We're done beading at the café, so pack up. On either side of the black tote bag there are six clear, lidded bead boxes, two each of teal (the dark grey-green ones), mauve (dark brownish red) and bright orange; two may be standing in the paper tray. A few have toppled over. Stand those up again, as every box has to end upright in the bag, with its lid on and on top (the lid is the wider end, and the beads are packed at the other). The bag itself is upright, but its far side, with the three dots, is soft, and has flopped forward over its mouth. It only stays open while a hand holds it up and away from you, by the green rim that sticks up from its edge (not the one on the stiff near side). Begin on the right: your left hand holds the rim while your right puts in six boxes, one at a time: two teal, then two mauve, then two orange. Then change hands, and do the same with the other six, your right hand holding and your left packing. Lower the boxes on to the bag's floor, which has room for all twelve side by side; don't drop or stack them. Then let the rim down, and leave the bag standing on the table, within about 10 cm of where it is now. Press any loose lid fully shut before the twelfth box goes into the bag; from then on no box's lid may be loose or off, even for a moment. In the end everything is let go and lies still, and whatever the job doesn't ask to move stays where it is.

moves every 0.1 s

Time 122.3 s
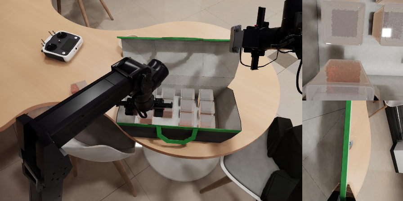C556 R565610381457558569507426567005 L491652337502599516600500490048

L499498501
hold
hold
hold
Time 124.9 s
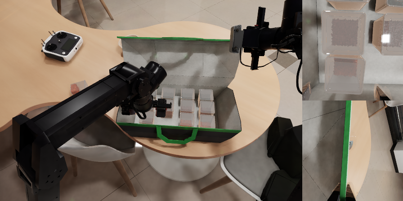C556 R565610381457558569507426567005 L490652340504597522599499487070

L464463520497516502506
L445476524493525503500
L438490523492532505500
L438501523492537506500
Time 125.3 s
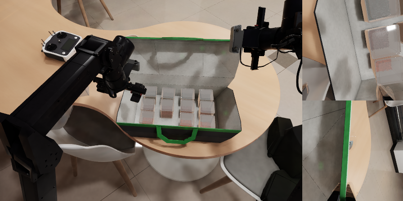C556 R565610381457558569507426567005 L470644351506599515592501460074

L439505524494538506500
L441510527496538509500
L443512530497537511500
L444514534500535514500
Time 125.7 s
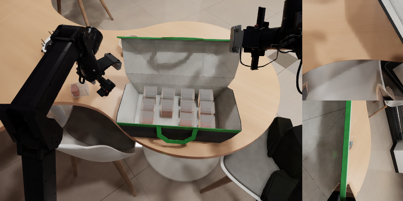C556 R565610381457558569507426567005 L446648364500600509566507425074

L444516535502534516500
L448515536505531516500
L450514538507528516500
L462511533508523512500
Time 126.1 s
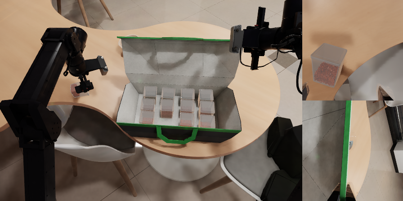C556 R565610381457558569507426567005 L426654376486598517534521408074

L471509527507518509500
L486504516504511505500
L496498508503505502500
L502499502
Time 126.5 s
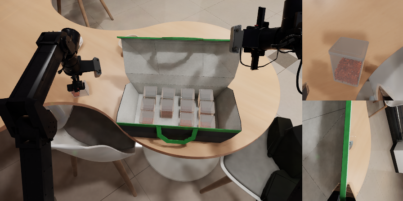C556 R565610381457558569507426567005 L420656381483596523521526406074

L502499501
L501498501
L502498501
L501498500
L501498500
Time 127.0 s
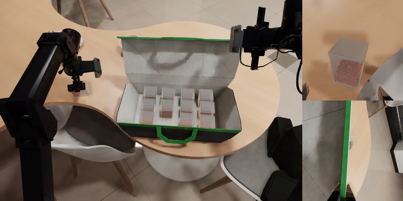C556 R565610381457558569507426567005 L420657382483596523521526406074

L501498500
L501497501
L500498500
hold
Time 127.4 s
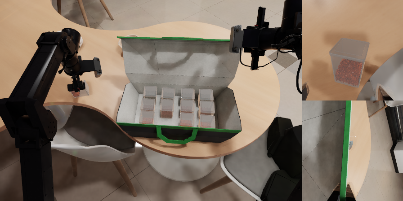C556 R565610381457558569507426567005 L420656382483596524521527406074

hold
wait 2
L495512501497500500500
L490524503494500500500
L490536503491500500500
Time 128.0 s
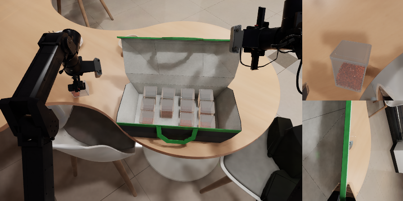C556 R565610381457558569507426567005 L419660383484596521520524405074

L490542501490500500500
L496535501493500500500
L501528502496500500500
L502516502499500500487
